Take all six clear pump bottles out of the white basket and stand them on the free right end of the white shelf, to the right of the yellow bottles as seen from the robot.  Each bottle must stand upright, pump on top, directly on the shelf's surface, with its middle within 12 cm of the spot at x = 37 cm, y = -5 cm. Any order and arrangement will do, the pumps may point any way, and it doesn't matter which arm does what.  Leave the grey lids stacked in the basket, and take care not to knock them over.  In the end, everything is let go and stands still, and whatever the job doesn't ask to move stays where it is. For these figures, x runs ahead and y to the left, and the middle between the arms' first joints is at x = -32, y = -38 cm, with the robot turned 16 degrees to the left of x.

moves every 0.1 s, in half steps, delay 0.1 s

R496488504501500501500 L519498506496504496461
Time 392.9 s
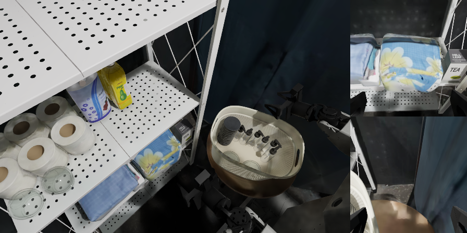C558 R609671380442541571576496564089e707655255 L514671298441540570576499565089e620655181

R493474507504500504500 L536496511491508495461
R484444515509500508500 L562486524487516491474
R478420521515500511500 L575482528483522489495
R470386527519498515500 L589480531480530489500
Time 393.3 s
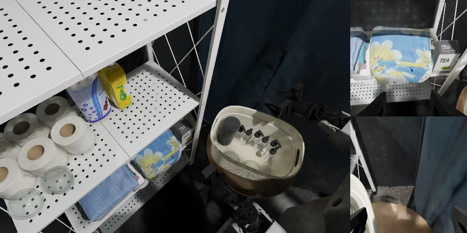C558 R608667381442538572576496564089e706655256 L523671301449549571581499559048e619655180

R467372527522498518500 L599480534478534488500
R467356524525498520500 L599480534478538491500
R470344521525498523500 L593480535479542494500
R475332515526498524500 L587486529484548499500
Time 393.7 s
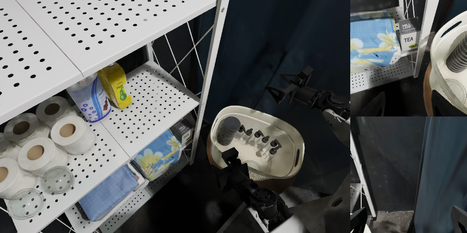C558 R602643386437520575576496564089e701658261 L544668308471563572593499538050e610655176

R485390508518500516500 L550488516487532499500e216462433
R489388503519500515500 L560490517482540499500e147434457
R491368498522498518500 L584492524477558501500e110412491
R494334492528498523500 L611496527472578501500e084388529
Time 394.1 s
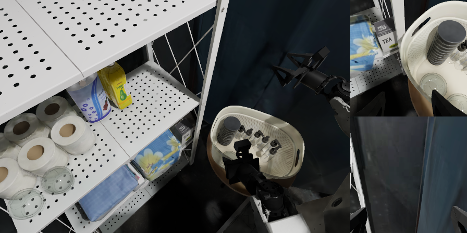C558 R598620388436503576576496565089e696661268 L553665313484565574597498523050e588655171

R497326486529498524500 L621500522470594505500e076364560
R502338480528498523500 L624504516469608510500e082346590
R509358476525498520500 L625510509469622513500e091326615
R513370471523498519500 L629516502471636514500e102308639
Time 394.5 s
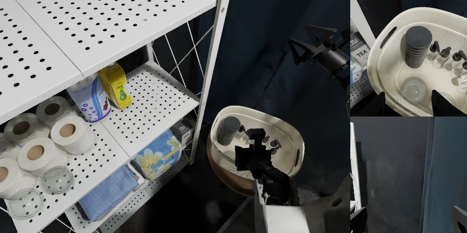C558 R598590385436480574576496565089e689663275 L565660321500565576600498501050e563652175

R515392473519498518500 L629520496472644515500e121300656
R513408474516498515500 L624526490474652517500e139292673
R511436480512500511500 L610530482474650517500e163292673
R508456486507500507500 L598534474474646519500e188294672
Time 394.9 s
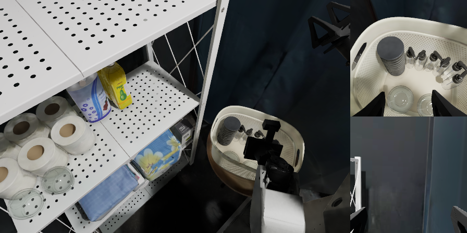C558 R600571381438465570576495565089e685664280 L576658326518564574597500477050e546648182

R505476491 L578538466474636519500e212298661
R503488494 L562540459474626519500e237302652
R501494496 L542542454474612519500e263314632
R500494497 L524542451474600519500e289326616
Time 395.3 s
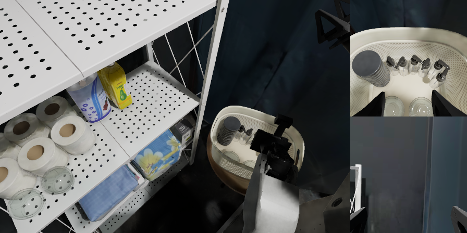C558 R601567380439462569576495565089e684665282 L586657328534565568589501455050e532642191

R500494497 L508540450477586519500e316340599
R500496497 L495538452478574518500e342354583
L484536455479562516500e365370569
L477530460482550516500e389388555
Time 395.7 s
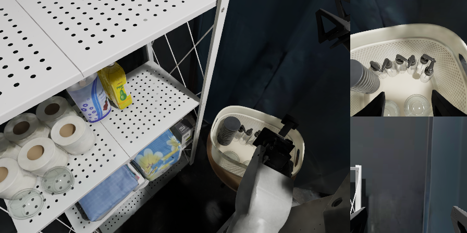C558 R601567379439462569576496565089e684665282 L591659327546568558578501437050e520634199

L472524469485540513500e412406542
L471516476489528512500e433426531
L473510485493518507500e454446517
L477502495497508506500e473468508
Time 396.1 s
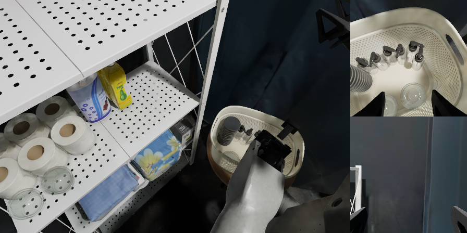C558 R601567379439462569576496565089e684665282 L591662322551573544565500424050e510625204

L485498502
hold
hold
hold
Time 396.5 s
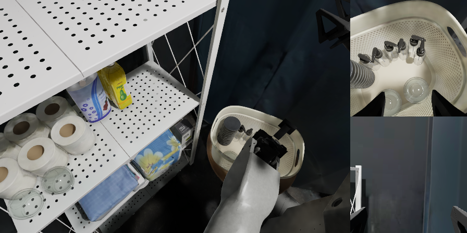C558 R601567379439462569576496565089e684665282 L588662323551575543564501423050e507622205

L509510502500504497491
L516522506501508496491
L530544514501514496494
L542554522504518496500
L559574530505526494500
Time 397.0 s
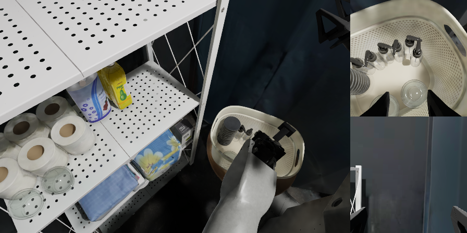C558 R601567379439462569576496565089e684665282 L591667323554574541560500420040e508623206

L571590535505532491500
L568594536502526491500
L564586534504520493500
L548566522501512496500
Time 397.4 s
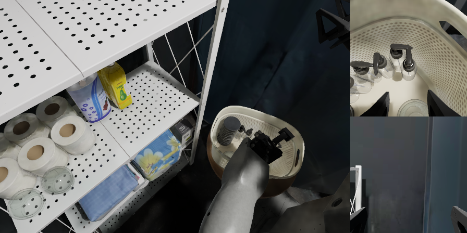C558 R601567379439462569576496565089e684665282 L604687329565570531543500410040e513630220

L537550516500508497500
L523532510
L517524508
L509516505
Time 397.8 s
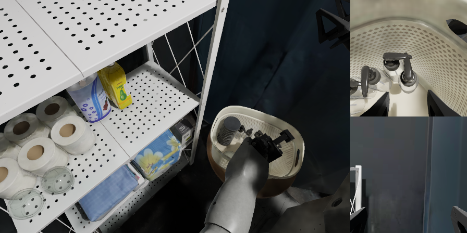C558 R601567379439462569576496565089e684665282 L610696332567569528538500408040e518635226

L509510502
L507504501e510510495
L504502501e508508494
L506502497
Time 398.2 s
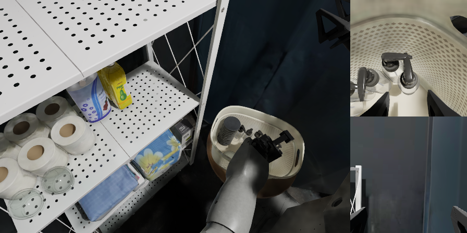C558 R601567379439462569576496565089e684665282 L611698332567569528538500407040e520636227

hold
hold
hold
L512510505
L524522509
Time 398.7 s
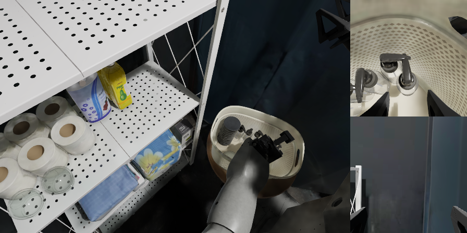C558 R601567379439462569576496565089e684665282 L611698332567569527538500407040e521637227

L533526514
L537524513
L529520510
L517516508
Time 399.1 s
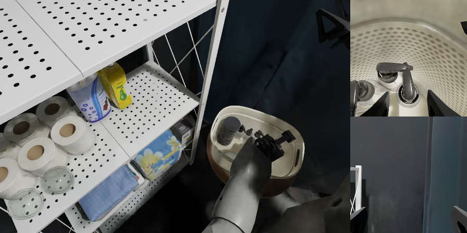C558 R601567379439462569576496565089e684665282 L616702335568569527538499407040e524640230

L510510507
L507508504
L506504503
L503500500
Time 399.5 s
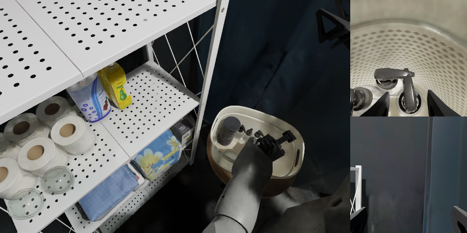C558 R601567379439462569576496565089e684665282 L618704336567569527538500407040e526641231

L501500499
hold
L500500500501500499460
L500500500501500499460
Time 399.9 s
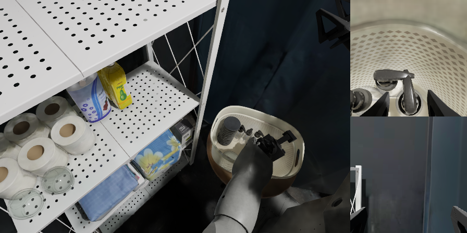C558 R601567379439462569576496565089e684665282 L618704336568568527538500407033e526641231

L500500500500500500474
L500500500500500500482
L500500500500500500483
L499500501500500500483
L496484499
L491470495
L485448489
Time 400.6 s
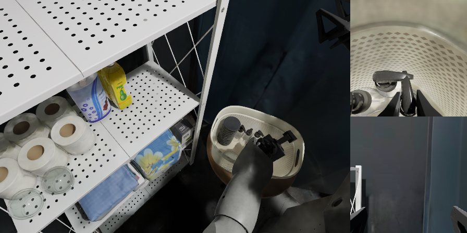C558 R601567379439462569576496565089e684665282 L618704335568568528538500407018e525641230

L485428486
L473396488501494501490
L460376487501490501490
L439360490503486500490
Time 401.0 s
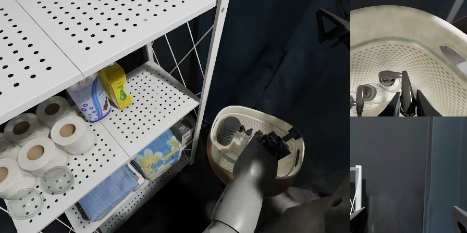C558 R601567379439462569576496565089e684665282 L616692333567569528539499408018e521637228

L421358495501480501490e460462446
L411358496501476501490e464464445
L415364492500474500490
L417380483497472500490
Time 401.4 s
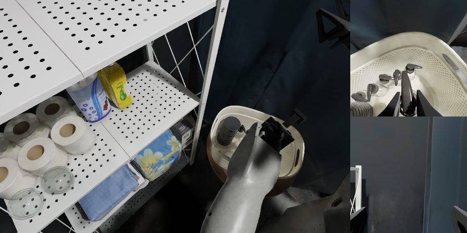C558 R601567379439462569576496565089e684665282 L600659333562568540553501415018e512629218

L409390487499468501490
L399400491500460500490
L394410491499456501490
L395428487497452500490e464438442
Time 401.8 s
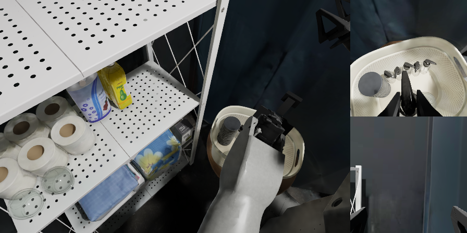C558 R601567379439462569576496565089e684665282 L580635332549568555573501432018e507622208

L391434489499450499490e448410447
L375432491499444501490e451406444
L354424499503436506490e465426449
L358426497502436504490e481450458
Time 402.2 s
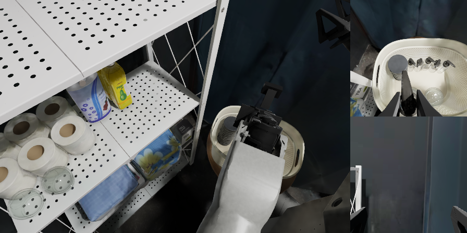C558 R601567379439462569576496565089e684665282 L560624331529569567592500461018e502612199

L371434492500438500490
L370448508499440499490
L368460522499442499490e483472512
L376478557500454497490e479478549
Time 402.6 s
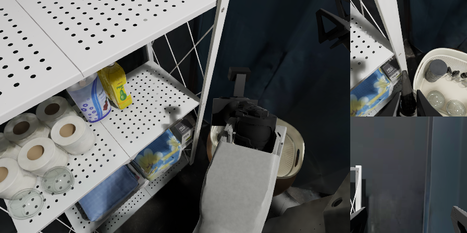C558 R601567379439462569576496565089e684665282 L535612332498568573600502501018e499606196

L372478586501460499490e479484579
L370480620506468503490
L396496636504480501490
L422518632501488499490
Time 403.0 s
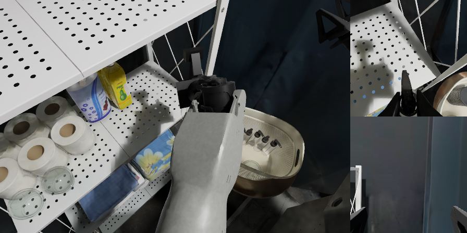C558 R601567379439462569576496565089e684665282 L512610345481568571597501525018e496604206

L434526627500492497490e496488608
L443514603503494500490e491468584
L441496584504494501490e487460567
L451480561503494503490
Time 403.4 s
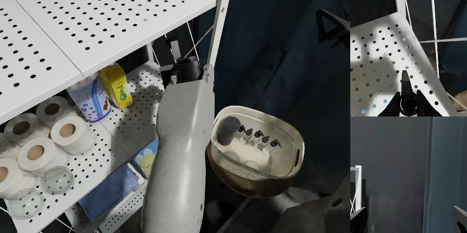C558 R601567379439462569576496565089e684665282 L499619368478570568595500531018e497605226

L468482544
L491496527501498499490e488466519
L498504520e485460510
L495492512
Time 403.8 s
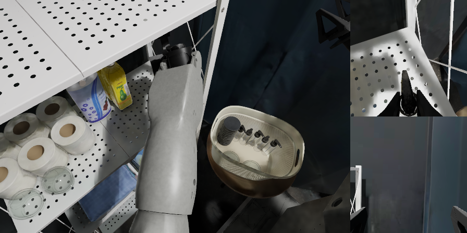C558 R601567379439462569576496565089e684665282 L493618376475569568594500534018e495600233

L489482503
L491494498
L496498499
hold
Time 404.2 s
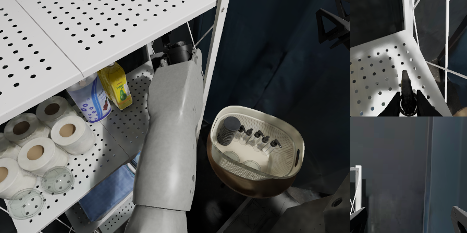C558 R601567379439462569576496565089e684665282 L493616377475568569594500534018e494597234

hold
L496510496
L493518496
L493518496
L496518496e490476493
L500508500e490474496
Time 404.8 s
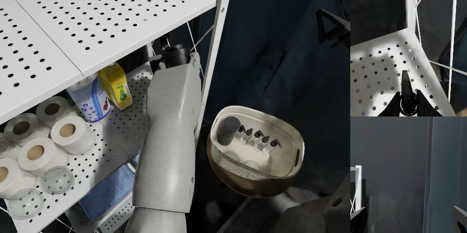C558 R601567379439462569576496565089e684665282 L492619377474568569594500535018e494597233

hold
L499504499
hold
hold
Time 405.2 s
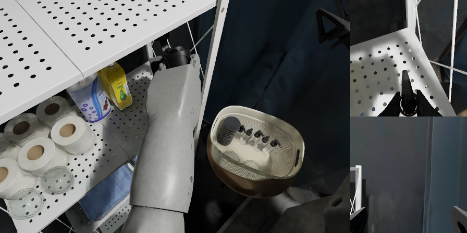C558 R601567379439462569576496565089e684665282 L491619377474568569594500534018e493594233

L500502500500500500520
L501502499500500500520
L501502499500500500518
hold
hold
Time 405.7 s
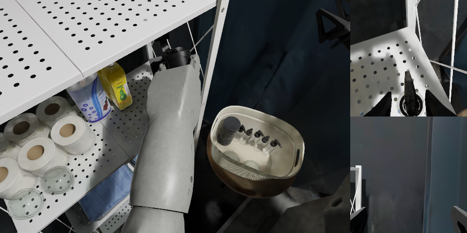C558 R601567379439462569576496565089e684665282 L492619377475568569594500534036e493594232

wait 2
L506488484
L514480467
L529470437500502500500
L536464417e483468424
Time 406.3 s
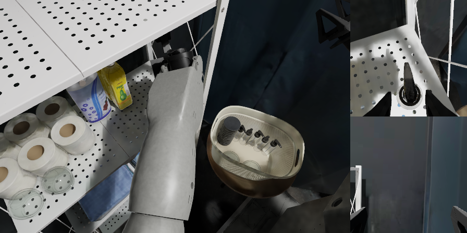C558 R601567379439462569576496565089e684665282 L494617373475568569594500534036e492593228

L568486397499510501500e486470406
L589502392499516501500
L615536402499520501500
L628564417497520500500
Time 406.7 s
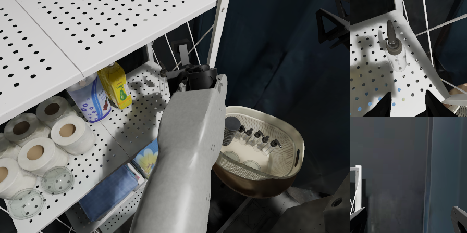C558 R601567379439462569576496565089e684665282 L508614354480568571596501527036e490590213

L641594445494520497500
L645602468494518497500
L638608489496516499500
L639612500494516497500
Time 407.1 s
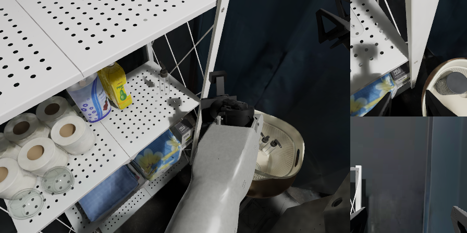C558 R601567379439462569576496565089e684665282 L530629344487570571599502516036e492595207

L636616503494516497500
L635616505496514496500
L632616505494514497500
L633616503494514497500e563600547
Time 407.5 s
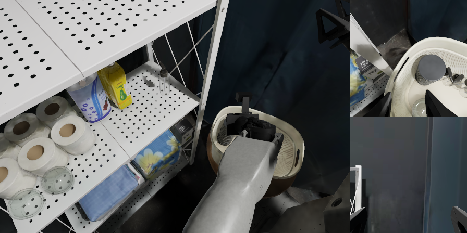C558 R601567379439462569576496565089e684665282 L558654344495573569600501505036e500611217

L636612512497512497500e577606547
L641618513497510497500e587608548
L638616516494510497500e590598550
L632600516496508496500
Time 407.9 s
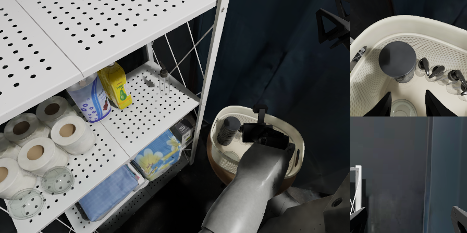C558 R601567379439462569576496565089e684665282 L576672346498574568600503500036e510626224

L597570519498506496500
L569544523
L539530523e550542511
L533526517e551542501
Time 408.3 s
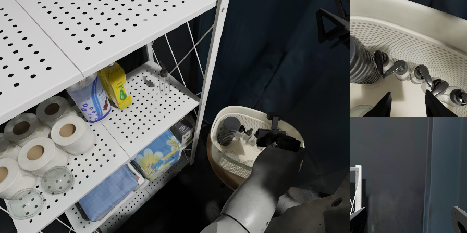C558 R601567379439462569576496565089e684665282 L597689349503575566600500495036e523638232

L538528503
L538526497
L523512505
L513506509e525520496
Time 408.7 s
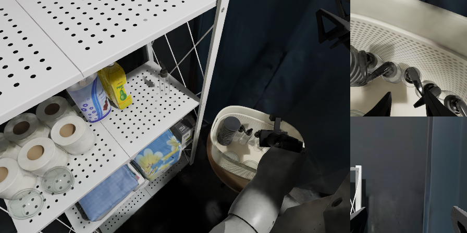C558 R601567379439462569576496565089e684665282 L602694350503576565600500495036e530644232

L510504510e527520492
L516508501
L518510495
L511504500
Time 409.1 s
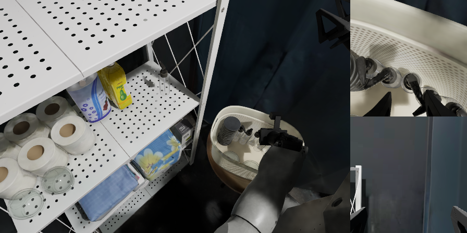C558 R601567379439462569576496565089e684665282 L603694351502575566600500496036e533646232

L506500503e514510494
L504500501e514510494
L506502500
L508502500
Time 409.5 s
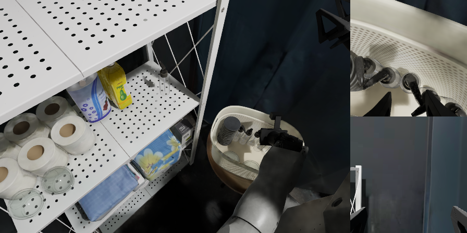C558 R601567379439462569576496565089e684665282 L603695351502575566600500496036e535647231

L502498504
L499496504
L497496503
hold
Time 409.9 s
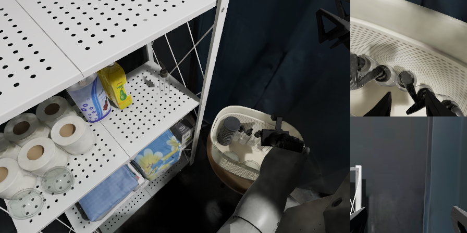C558 R601567379439462569576496565089e684665282 L604695351503575566600500495036e535647231

hold
hold
L499512510500500500496
L499522521
L498528526
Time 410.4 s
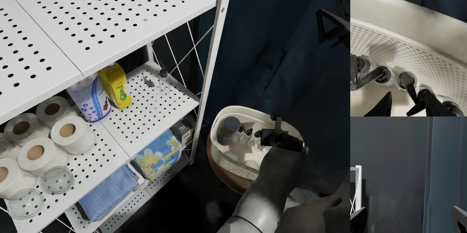C558 R601567379439462569576496565089e684665282 L604697352503575566600500495034e536648231

L500522527e523512510
L501516523e523514505
L505518513
L507516507
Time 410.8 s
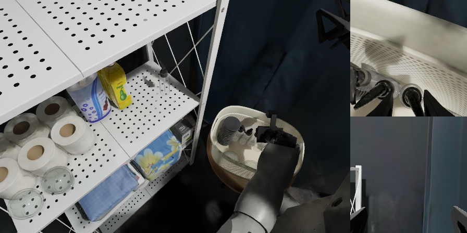C558 R601567379439462569576496565089e684665282 L603700358503575566600500496033e538649234

L505514507
L503510506
L503506506e514508497
L503504503e514508494
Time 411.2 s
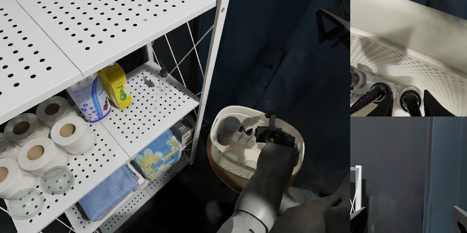C558 R601567379439462569576496565089e684665282 L603702359503575566600500495033e540650234

L507508498
L506506497
L503502500
hold
